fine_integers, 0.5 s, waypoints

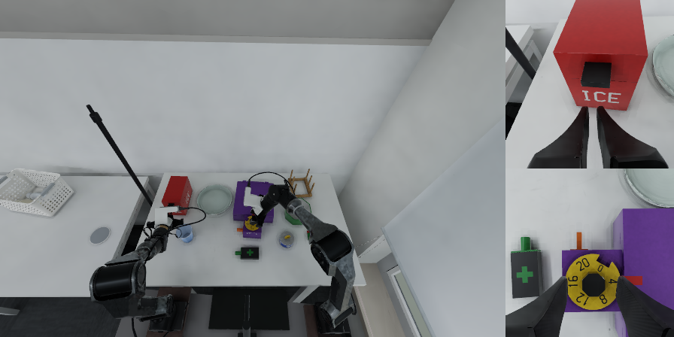R 332 -18 132, 3 41 -91, 100 -7 0, 44. L 353 366 93, 81 18 -56, 17 -98 -7, 7. Camera -96 -5 934, 66 -1 -75, 1 -100 2
33227,-1779,13150,-20567,-19238,-4427,4428,35284,36605,9330,-26499,-1773,-13903,664

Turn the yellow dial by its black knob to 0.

33441,-1821,9417,-20630,-19233,-4346,4438,35264,36601,9308,-26501,-1772,-13901,608
